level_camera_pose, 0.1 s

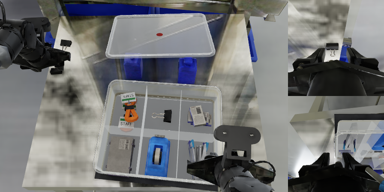R 140 608 179, 5 83 56, -99 -1 11, 28. L -309 661 473, -6 96 27, -100 -5 -6, 49. Camera 705, -5 87 49, 100 5 0
R535652295505583556401499511028 L423665368494596527400495494049

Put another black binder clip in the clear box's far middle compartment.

R535652295506582556401499511028 L424660371497593535400500493050
